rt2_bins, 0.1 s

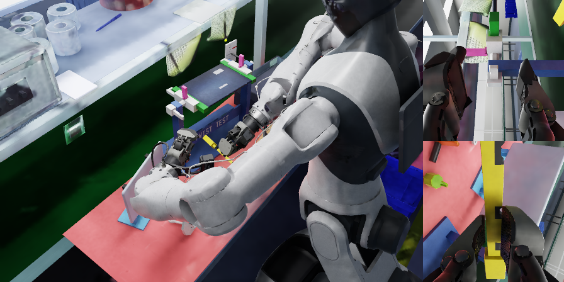R 280 198 207, 15 83 -53, 20 50 84, 14. L 340 292 298, 33 -94 0, 0 0 -100, 44. Camera -311 890 1140, 49 -52 -69, -73 -69 0

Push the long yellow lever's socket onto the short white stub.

0 128 132 136 141 125 132 255 128 128 128 128 128 128 163
